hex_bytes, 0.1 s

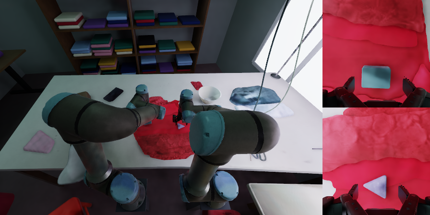R 153 849 570, 0 100 0, -100 0 -5, 76. L -117 848 615, 0 100 0, -96 0 -28, 88. Camera 909, 0 76 65, 100 0 0

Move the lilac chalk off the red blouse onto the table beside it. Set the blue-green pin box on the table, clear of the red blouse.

7F87F384C8008008002607FD7F185180180080B003
